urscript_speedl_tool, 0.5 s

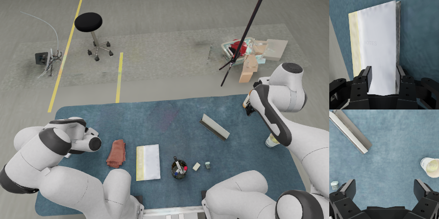R 443 858 492, 0 100 0, 100 0 9, 81. L -578 1160 470, -64 70 32, 63 72 -29, 35. Camera 1192, -2 85 52, 100 2 0

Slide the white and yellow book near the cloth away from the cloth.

speedl(in_tool([0.000, 0.000, 0.000, 0.00, 0.00, 0.00]), a=5) # right
rq_move(12) # right
speedl(in_tool([-0.001, -0.026, 0.003, 0.00, 0.00, 0.00]), a=5) # left
rq_move(151) # left
